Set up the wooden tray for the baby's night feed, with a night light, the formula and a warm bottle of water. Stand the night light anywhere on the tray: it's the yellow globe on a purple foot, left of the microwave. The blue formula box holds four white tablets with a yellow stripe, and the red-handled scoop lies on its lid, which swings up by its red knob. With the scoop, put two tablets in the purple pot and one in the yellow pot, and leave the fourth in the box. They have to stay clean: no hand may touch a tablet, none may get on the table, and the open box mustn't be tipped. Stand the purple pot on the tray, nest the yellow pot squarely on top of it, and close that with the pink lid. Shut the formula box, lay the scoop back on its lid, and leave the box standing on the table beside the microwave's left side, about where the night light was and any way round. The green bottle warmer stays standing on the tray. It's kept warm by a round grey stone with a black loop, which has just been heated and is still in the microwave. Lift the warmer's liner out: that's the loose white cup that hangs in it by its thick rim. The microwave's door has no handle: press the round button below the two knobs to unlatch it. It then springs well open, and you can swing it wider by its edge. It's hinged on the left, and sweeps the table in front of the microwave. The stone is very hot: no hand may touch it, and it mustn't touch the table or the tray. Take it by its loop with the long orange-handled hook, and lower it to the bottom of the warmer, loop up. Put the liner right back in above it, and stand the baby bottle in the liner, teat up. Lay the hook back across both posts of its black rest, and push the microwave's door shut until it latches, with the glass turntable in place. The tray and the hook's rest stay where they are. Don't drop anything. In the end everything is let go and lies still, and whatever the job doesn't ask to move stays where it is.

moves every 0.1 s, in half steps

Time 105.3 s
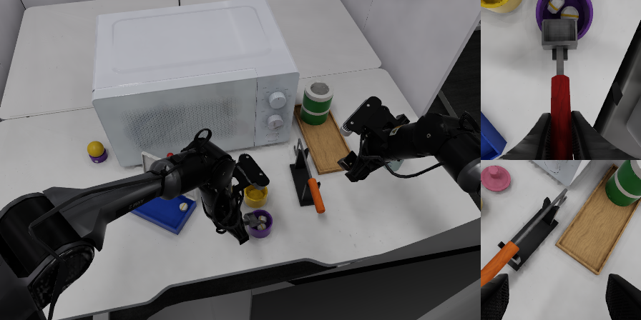C554 R556653367471583548566481573072 L492677337508600503551498414014

hold
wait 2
L490492496505498493490
L483486491511498484490
L470480485517498472490
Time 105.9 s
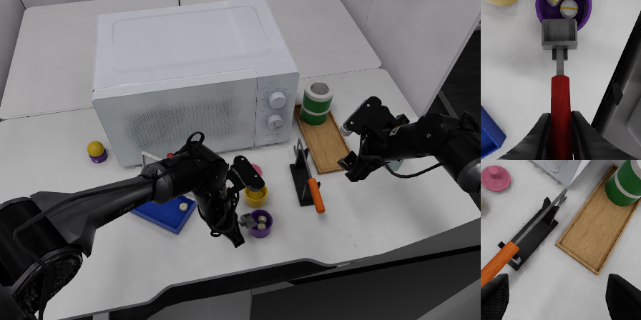C554 R556653367471583548566481573072 L489675335511599505551499414014

L464474486523498463490
L448480497517492471490
L433488511511484482490
L432496517506480489490
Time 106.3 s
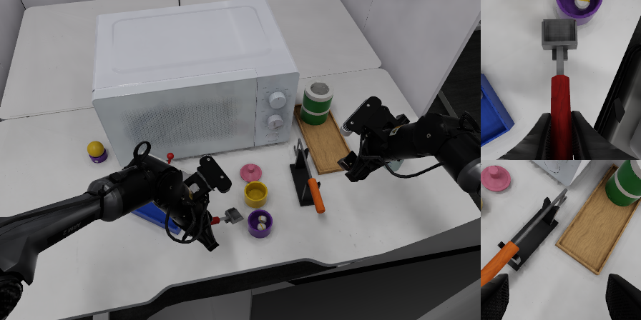C554 R556653367471583548566481573072 L480672335523596514555499417014

L428500518505478495490
L426502520503478496490
L423502521500476498490
L421502523500476498490
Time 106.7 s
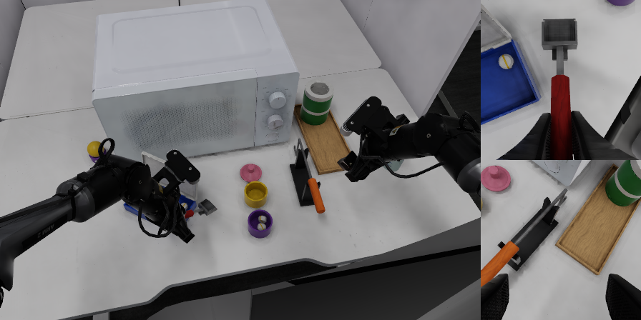C554 R556653367471583548566481573072 L466672338521596517566499425014

L419504521500476498490
L418504518500476498490
L418504516498476500490
L418504516498476500490
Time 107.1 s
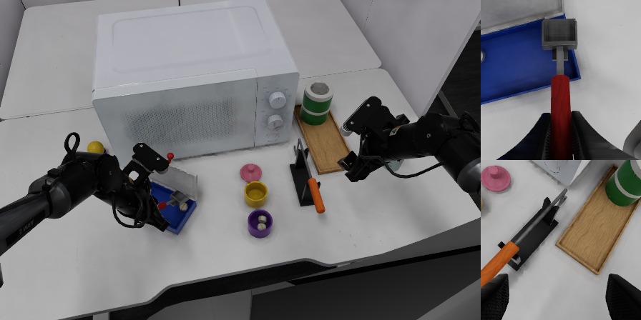C554 R556653367471583548566481573072 L454673342518596520575500434014

L418506514498478500490
L416508514498478500490
L419508512496478499490
L425510511496478499490
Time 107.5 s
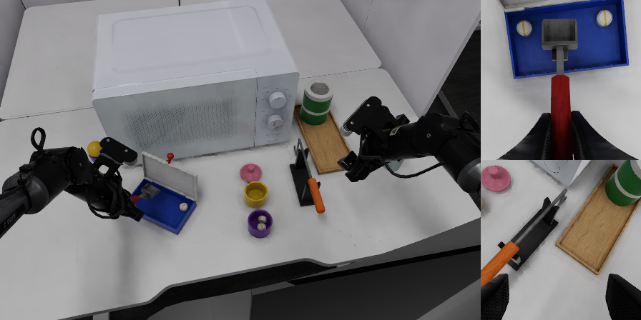C554 R556653367471583548566481573072 L437673345514597522584500446014

L450510508496486499490
L470522509496490499490
L482532509494494499490
L486538510496494501490
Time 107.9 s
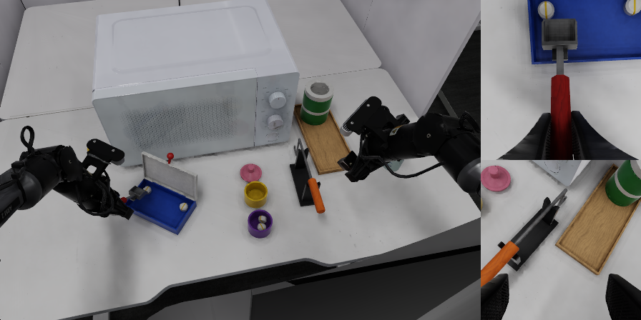C554 R556653367471583548566481573072 L432676346512597519587499451014

L487534514498494502490
L489526514
L490524508
L495524507500498500490
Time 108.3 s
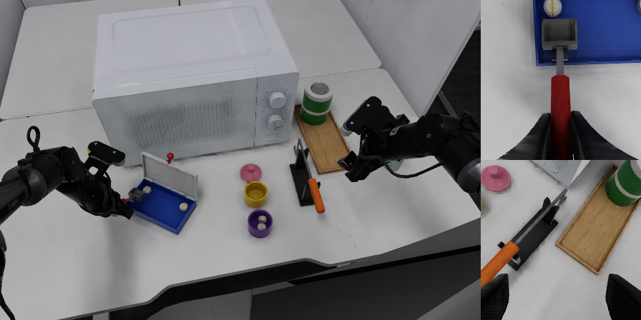C554 R556653367471583548566481573072 L431680348511598518588499452014

L497524506
L497526504498498502490
L499526504
L498520502
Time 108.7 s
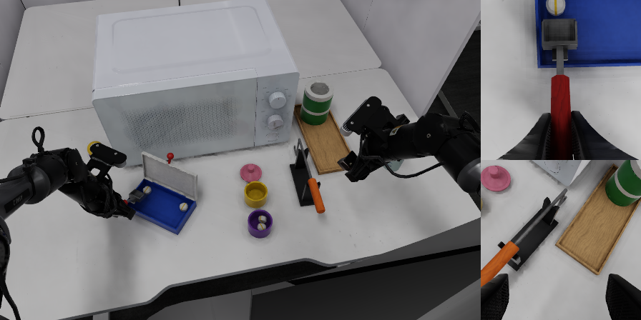C554 R556653367471583548566481573072 L430683348511598517588498453014

L498514502
L500510500
L500510498
L500510498
L500510498
L500508500
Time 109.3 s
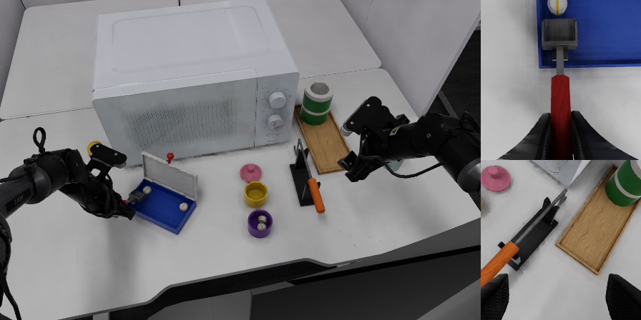C554 R556653367471583548566481573072 L430683348510598517588499453014

L500508500
L500508500
L500506500
L500506498
L500506498
L500506498
L500506500
L500504500
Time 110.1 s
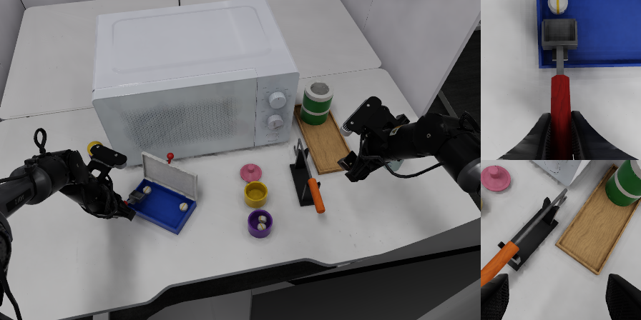C554 R556653367471583548566481573072 L430684348510598517588499453014

hold
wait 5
L500508498
L501512496
L502514498
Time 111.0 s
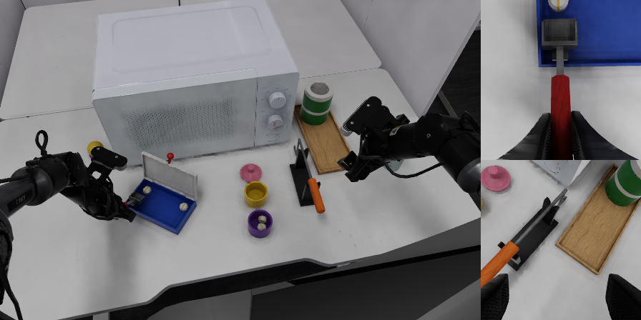C554 R556653367471583548566481573072 L430685348510598517588499453014

L502514500
L502512502
L502512500
L502512500
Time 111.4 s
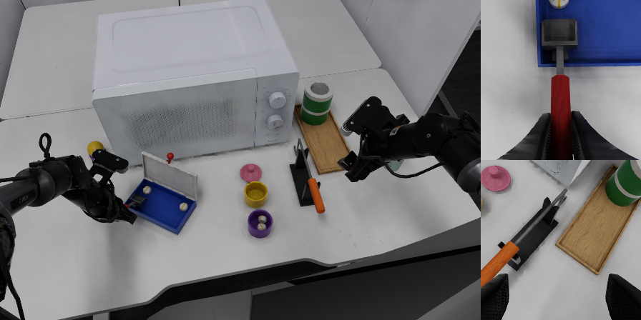C554 R556653367471583548566481573072 L430687348510598517589499454014

L504512501
L504514501
L504514501
L500500500500500500490
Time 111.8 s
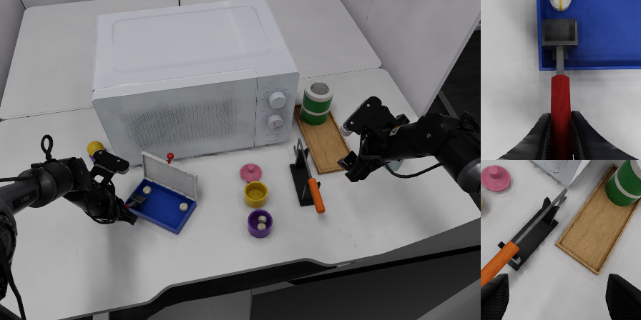C554 R556653367471583548566481573072 L430688349509598519588500453014

L500500500
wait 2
L505504507502500498490
L512506514505500495490
L514508523507500493490
